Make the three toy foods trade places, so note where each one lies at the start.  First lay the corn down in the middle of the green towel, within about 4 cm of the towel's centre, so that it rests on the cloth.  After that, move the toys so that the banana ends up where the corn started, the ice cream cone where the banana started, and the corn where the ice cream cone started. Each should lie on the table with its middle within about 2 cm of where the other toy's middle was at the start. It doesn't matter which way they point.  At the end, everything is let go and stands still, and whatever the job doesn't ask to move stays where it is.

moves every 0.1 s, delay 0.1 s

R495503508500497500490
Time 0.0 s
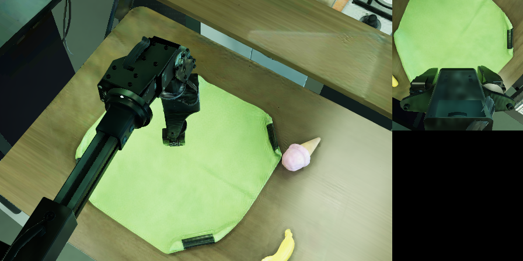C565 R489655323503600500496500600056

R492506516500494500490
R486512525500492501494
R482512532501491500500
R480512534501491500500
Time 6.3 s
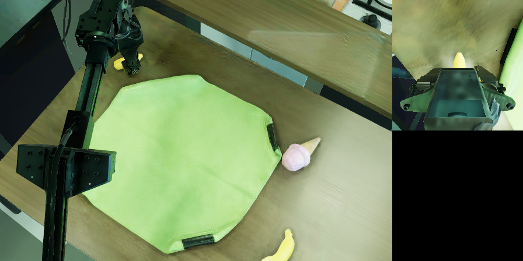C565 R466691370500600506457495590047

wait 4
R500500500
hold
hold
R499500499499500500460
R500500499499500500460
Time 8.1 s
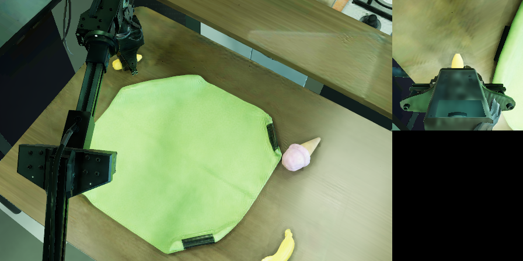C565 R466687369499600503456497590017

R515477475501494500490
R516484476501496500490
R518484476502497500490
R518488473503495501490
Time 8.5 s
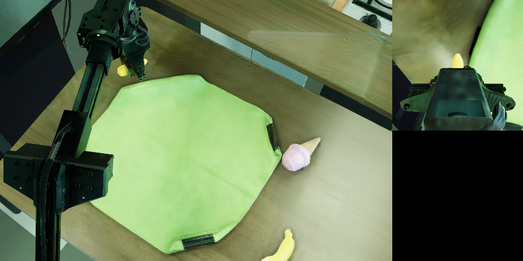C565 R470682360499600501449499586017

R519490468502494501490
R515489480503498500490
R514490480503498500490
R515494474503494501490
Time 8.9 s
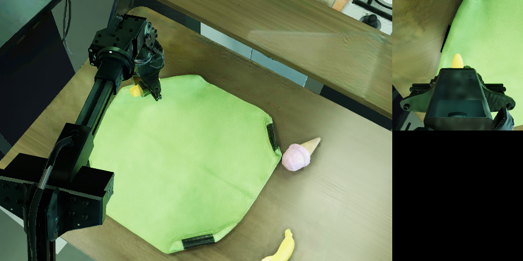C565 R476681348499600501441498581017

R518494468502493501490
R516492479502498500490
R515495479502498500490
R516500474503495500490
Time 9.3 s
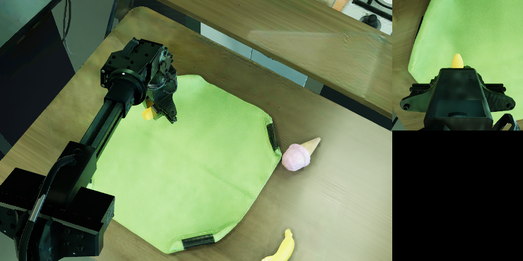C565 R481681339498600501435498576017

R518502470502496501490
R515498479
R511503486502500500490
R508508489502498500490
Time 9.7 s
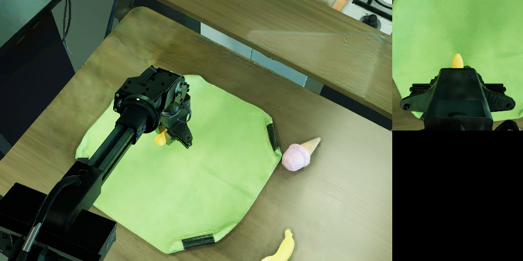C565 R486682329497600501430497571017

R506510489501498500490
R505508491
R504506493502499500490
R503502496
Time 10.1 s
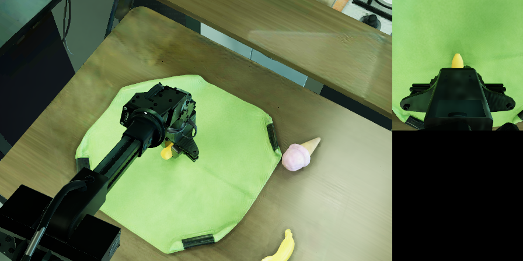C565 R488687325498600501427497568017

R502502498
R500504500
R500505500
R500507499
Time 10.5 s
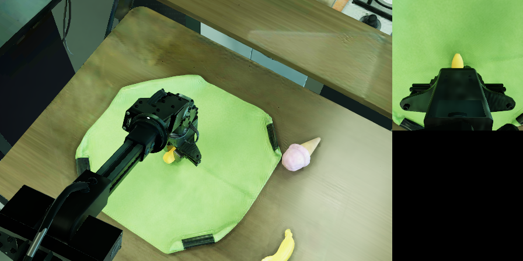C565 R489688325498600503427497568017

R500506499
R499503499
R499502500
hold
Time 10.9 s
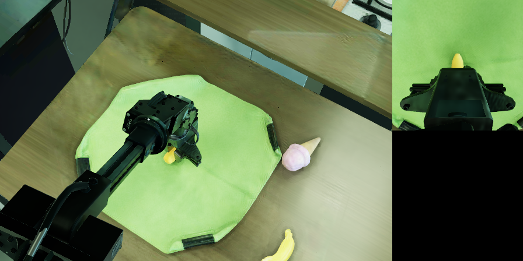C565 R489689325499600504427496568017

hold
hold
hold
hold
hold
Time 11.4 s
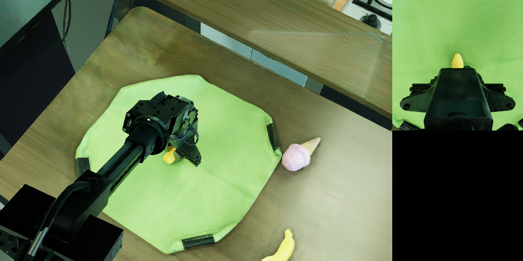C565 R489689325498600504427496568017

hold
hold
R500499499500500500530
R500499500500500500530
R501488500500500500523
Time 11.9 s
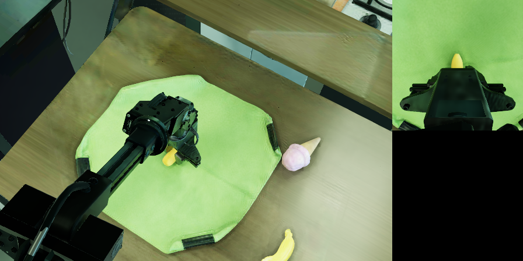C565 R489689325498600504427496568032

R500479500500500500505
R509474492
R519472486
R527478479501502499500
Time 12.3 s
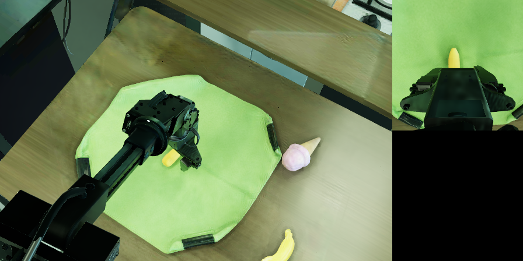C565 R491684322497600503426496567046

R530485475
R529490474499502500500
R528494472498502500500
R529496471498503500500
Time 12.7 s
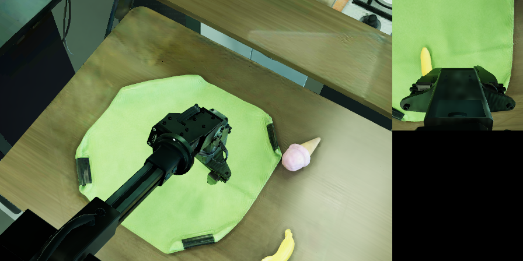C565 R501680313498600503426496567046

R527496471497503500500
R528496471498502499500
R529497470
R528498470497502499500
